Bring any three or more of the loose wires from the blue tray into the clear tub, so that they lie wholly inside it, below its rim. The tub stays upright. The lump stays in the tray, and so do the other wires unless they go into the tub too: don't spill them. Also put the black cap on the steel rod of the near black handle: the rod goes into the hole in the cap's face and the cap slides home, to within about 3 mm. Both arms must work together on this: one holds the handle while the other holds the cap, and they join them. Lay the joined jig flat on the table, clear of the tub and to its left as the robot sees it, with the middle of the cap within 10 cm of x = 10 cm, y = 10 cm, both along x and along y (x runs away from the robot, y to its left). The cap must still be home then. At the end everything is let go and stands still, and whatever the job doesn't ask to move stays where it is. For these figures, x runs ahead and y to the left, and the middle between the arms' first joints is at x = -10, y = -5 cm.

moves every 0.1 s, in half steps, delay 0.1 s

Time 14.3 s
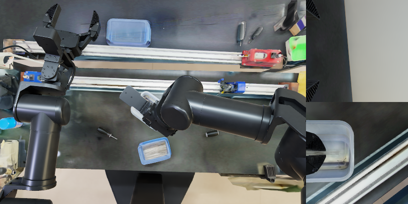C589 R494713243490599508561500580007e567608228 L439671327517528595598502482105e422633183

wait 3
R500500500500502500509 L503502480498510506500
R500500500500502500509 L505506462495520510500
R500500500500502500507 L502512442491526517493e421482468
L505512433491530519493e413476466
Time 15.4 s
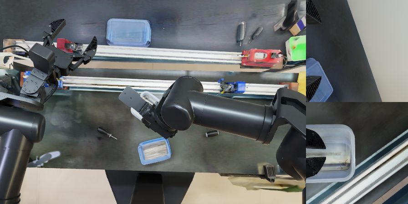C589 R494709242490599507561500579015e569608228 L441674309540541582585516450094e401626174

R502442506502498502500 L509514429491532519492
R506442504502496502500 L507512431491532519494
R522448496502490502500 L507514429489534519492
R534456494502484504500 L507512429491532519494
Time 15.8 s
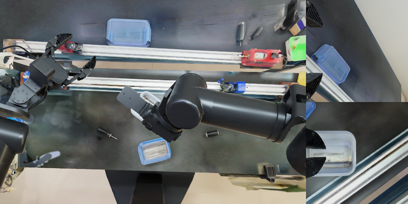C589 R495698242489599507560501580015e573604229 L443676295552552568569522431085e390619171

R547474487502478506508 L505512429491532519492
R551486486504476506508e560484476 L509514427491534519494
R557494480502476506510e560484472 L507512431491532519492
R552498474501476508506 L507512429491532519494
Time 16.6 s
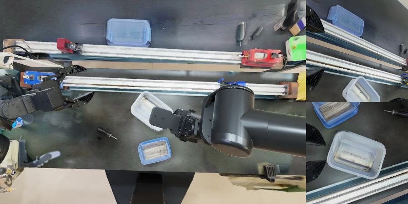C589 R515694235478597505529502596029e596593221 L445680267559574533522525406068e373603173

R558500474500476506508 L507516427489534519492
R556500474500476506505 L507516431491534517494
R558502474500476504507 L507520435493532517493
R556502472500476506505 L505524435491532517495
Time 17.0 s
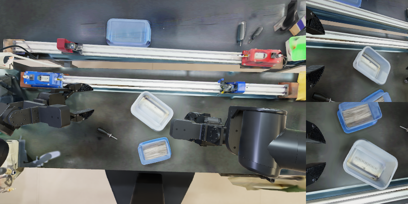C589 R526694230472596501510502599037e607584214 L446684252554583514496519402060e369598176

R556506476502478506507e542468445 L507528435491532517494
R560510474500480504505 L506530439493530517500
R554516472500482504506 L508534439493528515500
R557522478500484504500 L508538443493528515500
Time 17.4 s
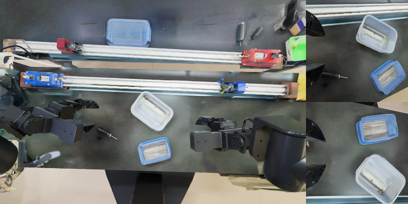C589 R536695226468595497493501600044e614578204 L446691239544590498472511405054e369598178

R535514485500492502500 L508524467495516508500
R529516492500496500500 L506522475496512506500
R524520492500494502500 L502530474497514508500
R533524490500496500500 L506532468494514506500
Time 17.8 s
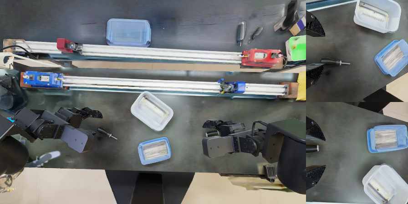C589 R543698223466594495486500599047e616576199 L447696231536593489459505409053e371601180

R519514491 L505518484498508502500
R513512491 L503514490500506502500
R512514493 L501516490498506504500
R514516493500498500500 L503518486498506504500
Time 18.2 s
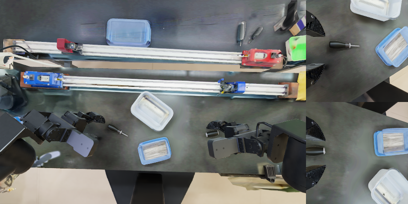C589 R547702222466594495484500599047e617576198 L447701227533593486454503411053e373603180

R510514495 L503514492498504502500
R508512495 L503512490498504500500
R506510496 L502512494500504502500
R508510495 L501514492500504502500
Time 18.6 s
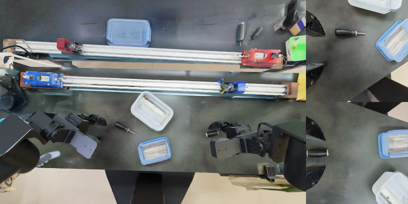C589 R549704221466594494483500599047e617576198 L447704225530594484451501413053e374605180

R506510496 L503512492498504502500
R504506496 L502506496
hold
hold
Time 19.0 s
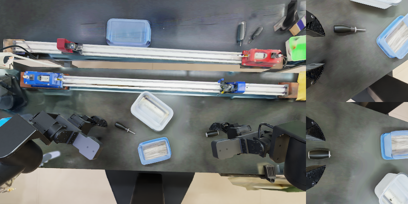C589 R550705220466594494483500599047e617577198 L447705224529594482449499414053e375606181

hold
R498508500500498500500 L520500505500500500495
R498514502 L539500509500498500495
R498518502500496500496 L555500514500496498494
R498520500 L561498516500494498500
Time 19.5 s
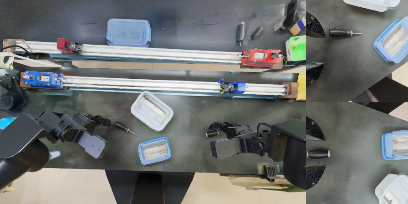C589 R550707221466594494482500598047e616578199 L452706225529594482450499414049e378610181

R498520500500496500494 L557502516500494500494
R498516498 L549506512502496500495
R500512500 L537506509
R500510500 L520514505
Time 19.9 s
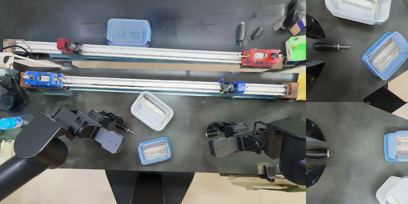C589 R549711221466594493480500598041e614580201 L463706228530594484453500412043e385616182

R500510500 L508520503
R498508500 L502522502
R498506500 L502518502
L502512502
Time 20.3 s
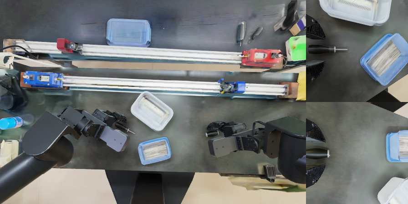C589 R549712221467594493480500598041e614581202 L465710228530594484453500412042e388618183

R498502500 L502510502
R498504500 L502512500
R498504500 L500514500
R500504500 L500512500
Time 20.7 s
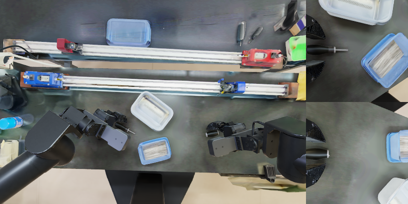C589 R549713221467594493480500598041e613581202 L465712228530594484453500412042e389619183

R498502502500500500460 L500506502500498500460
R498500502500500500460 L502502502500498500460
R498500500500500500470 L502500500500500500469
R500500502500500500478 L500500500500500500480
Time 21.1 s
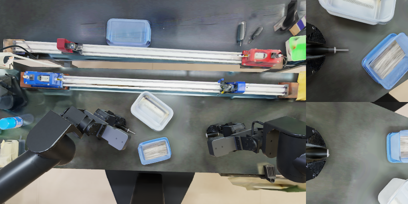C589 R549714221466594493480500598023e613582203 L465713228530594484453500412021e389619183

R500500502500500500478 L500500500500500500480
R500500502500500500478 L500500500500500500480
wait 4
R494486500 L498492500500498498490
R488472501498502500490 L496486500502498498490
R480452503 L490476501506496498490
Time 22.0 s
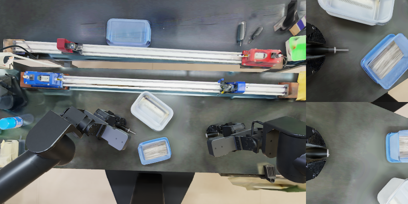C589 R549712220467594492480501598023e614581202 L465712229531594484454500411021e389619183

R476442506498502500490 L486470499508492497490
R466440506496504500490 L480466499512488495490
R460442507496504500490 L476466498513488491490
R450448508494504500490 L471470494513486491490
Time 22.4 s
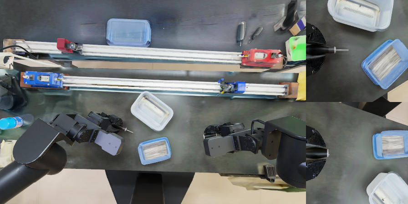C589 R543702221467594490482504598023e615578202 L463706229535594494459509409021e383614178

R444456508492504499490 L469476494516484493490
R435470511492504499490 L471482492515484491490
R431480511490504501490 L469486492515486491490
R430492509490504501490e463536545 L468490494516486493490
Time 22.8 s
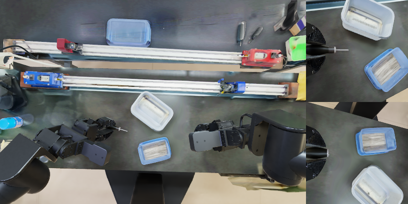C589 R532694222468593485486511598023e611579208 L457701230541591510471523407021e375605171

R432500509490506499490e459542541 L469492492516486493490
R430502505488506499490 L471494492515486491490
R430502509490506499490 L471496492515486491490
R430504509490506499490 L471498492514486493490
